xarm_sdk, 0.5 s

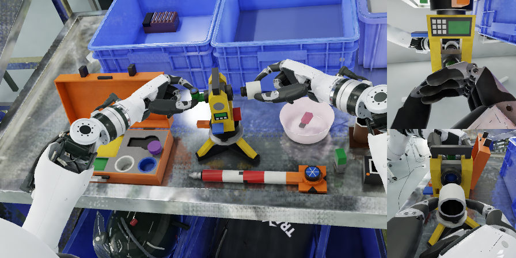R 601 -136 167, -9 96 -25, 100 9 0, 32, tips 14 99 191, 12 160 201, -3 112 149, -21 118 147, -39 122 154. L 590 -12 169, 9 -99 6, 100 9 0, 16, tips 74 114 179, 67 157 184, 66 116 142, 83 113 134, 100 129 128. Camera 3 -176 721, 66 21 -72, 10 -98 -19
right.set_servo_cartesian([601.3, -135.5, 166.5, 179.6, -75.4, 95.8])
right.set_gripper_position(271)
right.move_thumb(13.9, 98.8, 190.9)
right.move_index(12.3, 159.7, 200.8)
right.move_middle(-3.2, 112.5, 148.6)
right.move_ring(-20.8, 117.6, 146.8)
right.move_little(-39.5, 122.3, 153.6)
left.set_servo_cartesian([590.2, -12.4, 169.1, -1.0, 86.5, -85.7])
left.set_gripper_position(139)
left.move_thumb(74.1, 113.7, 179.1)
left.move_index(66.6, 156.8, 184.2)
left.move_middle(65.7, 116.3, 142.4)
left.move_ring(82.9, 113.2, 133.9)
left.move_little(99.6, 129.2, 127.5)

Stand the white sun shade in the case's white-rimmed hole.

right.set_servo_cartesian([521.8, -123.1, 173.9, 180.3, -75.2, 89.5])
right.set_gripper_position(0)
right.move_index(12.3, 159.6, 200.8)
left.set_servo_cartesian([590.3, -12.2, 169.2, -0.8, 86.4, -85.4])
left.set_gripper_position(269)
left.move_thumb(74.1, 111.7, 179.7)
left.move_index(66.7, 160.6, 185.3)
